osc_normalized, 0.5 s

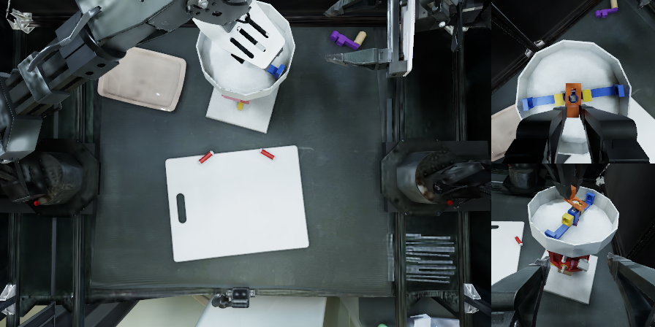R 233 -151 298, 0 94 -34, 99 4 11, 61. L 223 -3 292, 25 -20 -95, -64 -77 -1, 13. Camera 15 -8 701, 3 -1 -100, 0 -100 1

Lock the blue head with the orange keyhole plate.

[0.000, 0.000, 0.000, 0.000, 0.000, 0.000, -1.00, -0.001, 0.000, -0.050, 0.010, -0.006, 0.005, 1.00]
